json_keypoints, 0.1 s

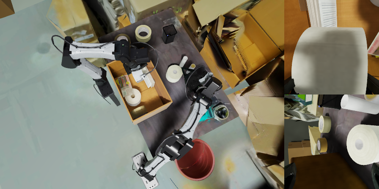R 448 62 174, 3 91 -42, 17 -42 -89, 98. L 230 223 179, 28 2 -96, -96 6 -27, 73. Camera 75 -122 1047, 11 22 -97, 89 -46 0
{"right": {"points": [444.7, -47.3, 224.3, 438.1, 86.3, 226.5, 458.0, 36.7, 121.1]}, "left": {"points": [196.6, 219.7, 294.4, 185.2, 225.6, 166.3, 274.4, 219.7, 191.9]}}

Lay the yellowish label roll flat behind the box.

{"right": {"points": [444.7, -47.2, 224.3, 438.1, 86.4, 226.4, 457.8, 36.7, 121.0]}, "left": {"points": [188.6, 214.6, 313.4, 197.2, 211.8, 191.0, 247.1, 209.8, 205.6]}}
